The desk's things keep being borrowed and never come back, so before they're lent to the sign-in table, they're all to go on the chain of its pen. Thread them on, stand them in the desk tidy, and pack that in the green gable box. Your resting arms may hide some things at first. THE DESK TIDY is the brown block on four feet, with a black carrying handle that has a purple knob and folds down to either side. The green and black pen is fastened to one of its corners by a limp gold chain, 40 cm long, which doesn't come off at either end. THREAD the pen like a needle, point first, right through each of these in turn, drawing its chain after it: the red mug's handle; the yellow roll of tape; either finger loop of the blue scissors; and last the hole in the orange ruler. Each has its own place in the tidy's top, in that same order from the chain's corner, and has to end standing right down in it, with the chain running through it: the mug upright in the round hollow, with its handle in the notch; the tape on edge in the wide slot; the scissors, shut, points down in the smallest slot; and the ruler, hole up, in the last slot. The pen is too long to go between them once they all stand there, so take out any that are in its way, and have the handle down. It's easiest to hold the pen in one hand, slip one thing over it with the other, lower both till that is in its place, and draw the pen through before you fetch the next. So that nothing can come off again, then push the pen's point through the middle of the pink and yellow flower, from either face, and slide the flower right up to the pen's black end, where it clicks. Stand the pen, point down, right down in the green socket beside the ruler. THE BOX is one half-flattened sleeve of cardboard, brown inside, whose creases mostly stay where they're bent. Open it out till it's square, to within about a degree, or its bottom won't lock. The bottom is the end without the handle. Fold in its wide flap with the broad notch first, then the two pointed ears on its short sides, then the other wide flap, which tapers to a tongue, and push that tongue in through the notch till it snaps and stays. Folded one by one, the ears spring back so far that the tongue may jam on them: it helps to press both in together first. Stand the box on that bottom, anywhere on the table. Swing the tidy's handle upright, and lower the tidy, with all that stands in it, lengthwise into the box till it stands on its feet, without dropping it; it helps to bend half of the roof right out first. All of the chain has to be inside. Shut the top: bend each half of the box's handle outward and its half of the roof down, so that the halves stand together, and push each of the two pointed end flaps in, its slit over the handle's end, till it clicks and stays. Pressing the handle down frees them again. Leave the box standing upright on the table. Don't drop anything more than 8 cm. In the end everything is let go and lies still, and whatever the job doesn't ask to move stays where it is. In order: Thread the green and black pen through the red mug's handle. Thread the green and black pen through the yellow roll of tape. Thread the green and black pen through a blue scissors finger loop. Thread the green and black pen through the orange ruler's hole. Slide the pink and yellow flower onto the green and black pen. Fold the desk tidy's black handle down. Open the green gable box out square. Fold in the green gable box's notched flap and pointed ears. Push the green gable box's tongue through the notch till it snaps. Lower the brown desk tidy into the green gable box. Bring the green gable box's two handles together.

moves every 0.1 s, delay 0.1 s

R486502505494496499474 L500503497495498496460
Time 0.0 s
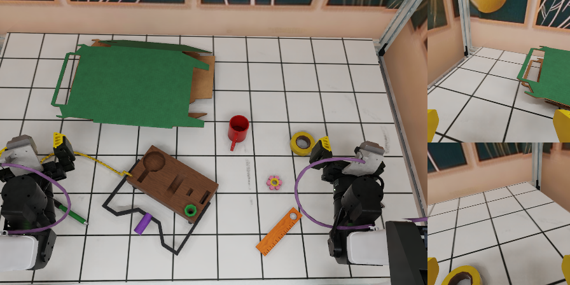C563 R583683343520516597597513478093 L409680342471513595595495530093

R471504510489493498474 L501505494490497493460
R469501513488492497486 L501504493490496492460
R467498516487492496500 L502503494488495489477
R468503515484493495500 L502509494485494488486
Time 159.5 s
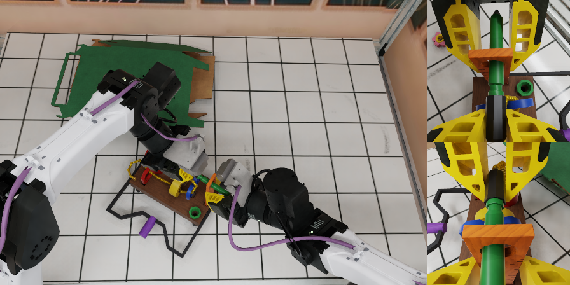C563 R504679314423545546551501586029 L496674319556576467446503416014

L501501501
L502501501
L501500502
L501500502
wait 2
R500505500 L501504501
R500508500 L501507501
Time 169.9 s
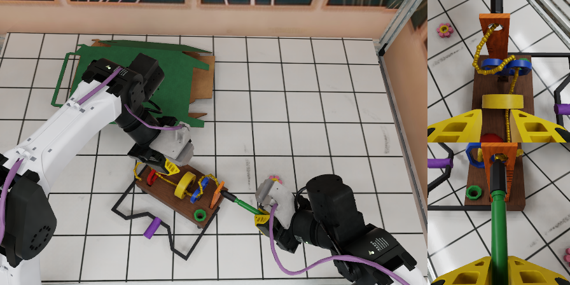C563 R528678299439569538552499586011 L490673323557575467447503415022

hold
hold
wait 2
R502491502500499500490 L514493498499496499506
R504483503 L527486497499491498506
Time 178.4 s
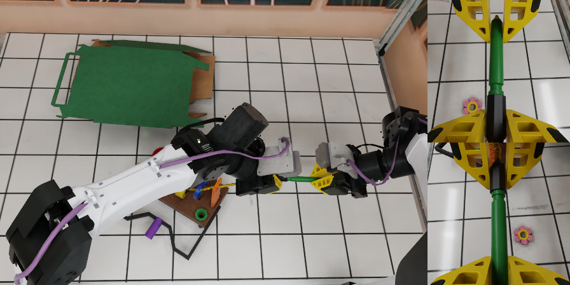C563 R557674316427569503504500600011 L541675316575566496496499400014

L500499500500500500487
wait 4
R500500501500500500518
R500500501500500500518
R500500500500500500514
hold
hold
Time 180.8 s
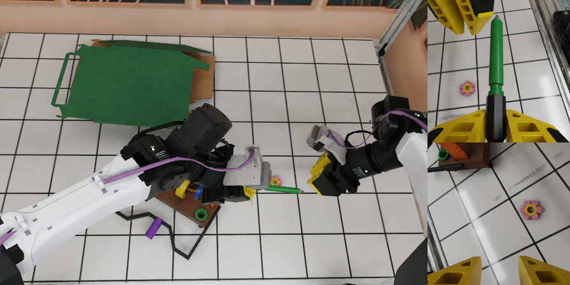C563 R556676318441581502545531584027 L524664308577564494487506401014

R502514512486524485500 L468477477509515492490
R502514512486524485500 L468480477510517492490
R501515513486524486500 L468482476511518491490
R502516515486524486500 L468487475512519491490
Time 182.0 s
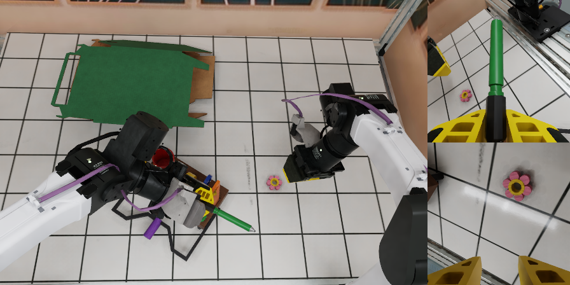C563 R550687322464592485590538521027 L504663299582553480456538418014

R500510511486522484500 L503500495501505496490
R500510510485522485500 L502501495500505497490
R501510508484522485500 L502502495500504497490
R501510507483522485500 L501502496499503498490
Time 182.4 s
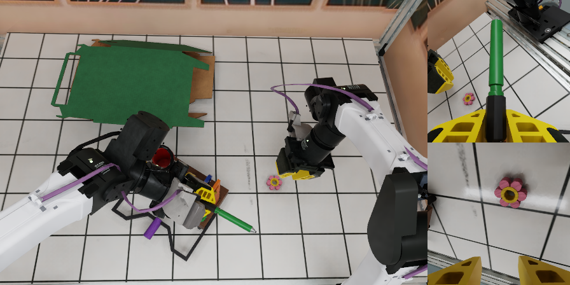C563 R548691325469592478595531497027 L505662299583551479455541420014

R500510506483522484500 L501502497
R502506503488515487500
R502506502489514487500
R503505502489513488500
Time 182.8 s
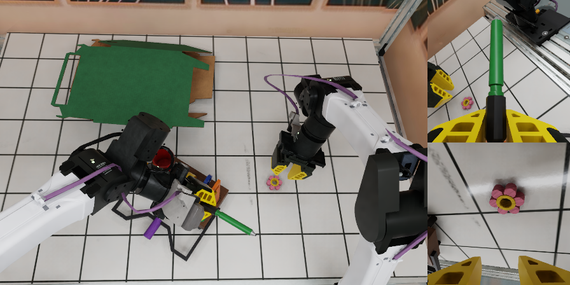C563 R546694327471591470594521475027 L505663298584550477454541421014

R502506504489513488500
R502507502488512488500
R501507501488513488500
R500506501488513488500
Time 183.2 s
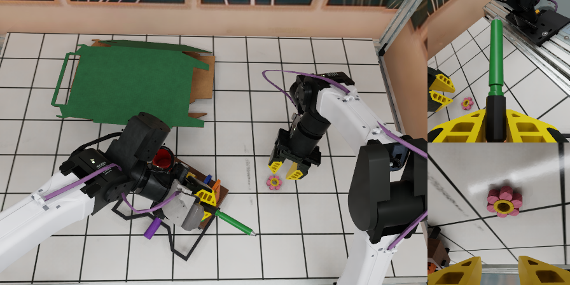C563 R546696328472589464591513461027 L505663298584550477454541421014

R502504500491509490500
R503502499493505492500
R503500498495502493500
R503500499497501494500
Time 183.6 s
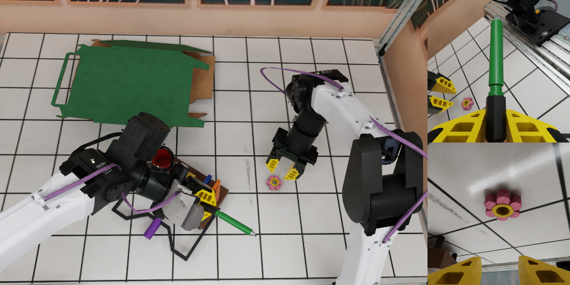C563 R545697329473588461588505452027 L505663298584550477454541421014

R503501499497500494500
R504501499497499495500
R504501499498499495500
R504501499499499496500
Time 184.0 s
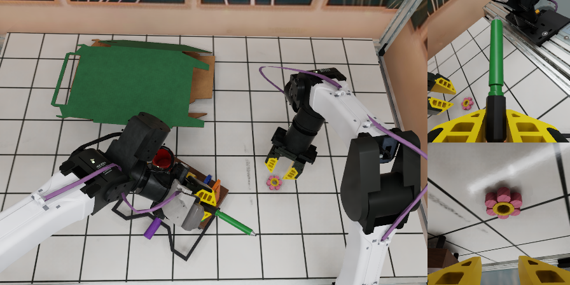C563 R545697329474588459587503451027 L505663298584550477454541421014

R504501499
R502500499
hold
hold
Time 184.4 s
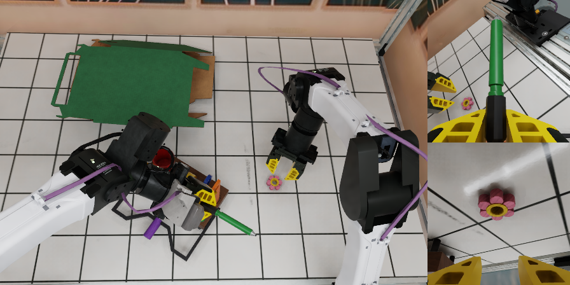C563 R546697328477588458588500452027 L505663298584550477454541421014

hold
hold
R499510501500500501525
R498519501500501501525
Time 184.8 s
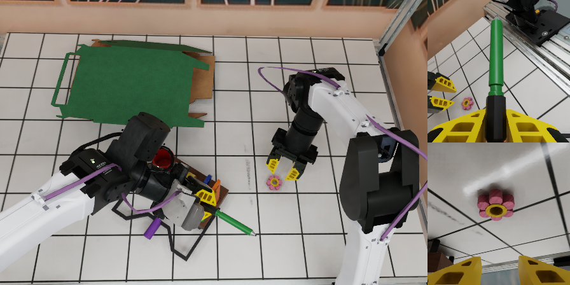C563 R546697328478588458588499452027 L505663298584550477454541421014

R498520500500501501513
R498524501
R498525502
R497525503
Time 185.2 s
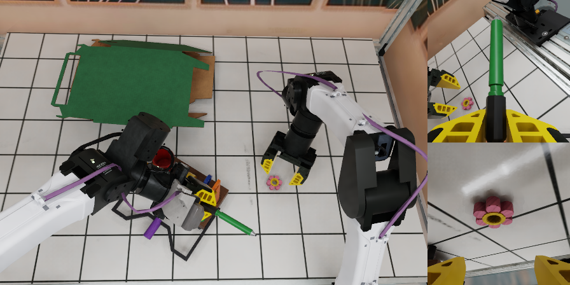C563 R546700328478587457587498452052 L505663298584550477454541421014

R498524502
R498521502
R498519503
R498519503
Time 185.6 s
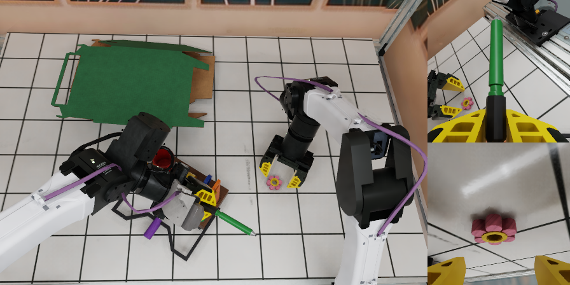C563 R546705328478587457587498452052 L505663298584550477454541421014

R498519502
R499519501
R499516501
R499513501
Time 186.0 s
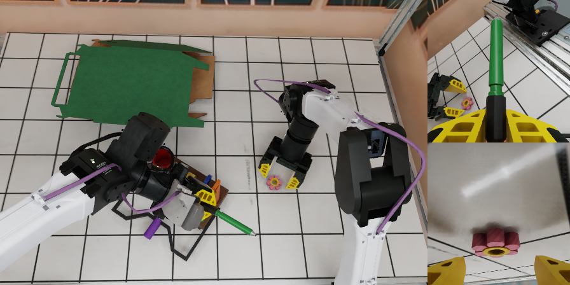C563 R546708328478587457587498452052 L505663298584550477454541421014

R499511501
R499510500
R499508500
R499505501
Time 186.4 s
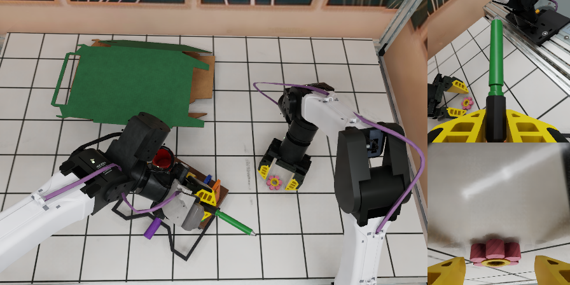C563 R546710328478588457587499452052 L505663298584550477454541421014

R498503502
hold
hold
hold
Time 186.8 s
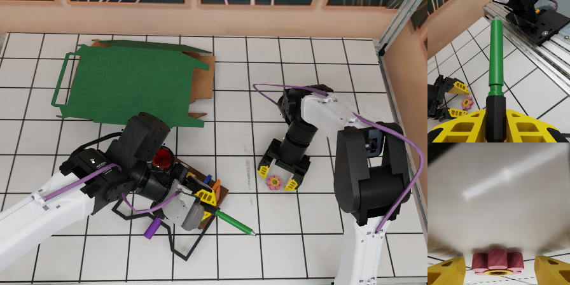C563 R546711328478588459587499452052 L505663298584550477454541421014

R499499499
hold
hold
hold
hold
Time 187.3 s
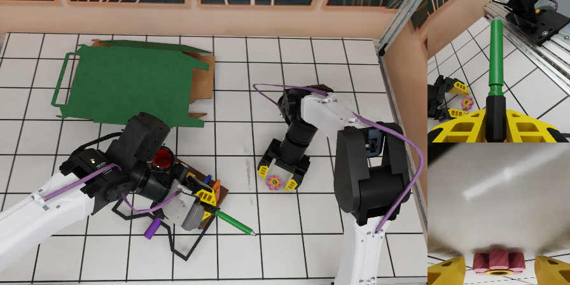C563 R545711328477588459587500451052 L505663298584550477454541421014

R500499499500500500471
R500499499500500500471
R500499499500500500484
R500499499500500500490
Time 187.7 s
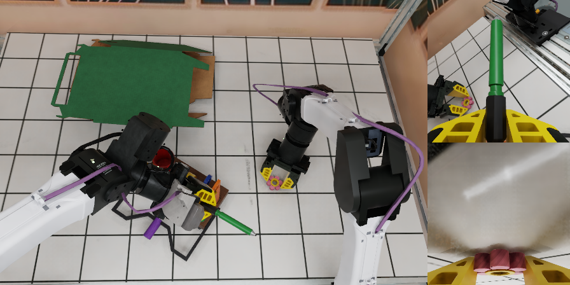C563 R545711328477588458587500451033 L505663298584550477454541421014

R500499499500500500490
R500499500500500500490
R500485499
R501470499
R505455486505497501490
R509440474510493502490
R510436466516489504490
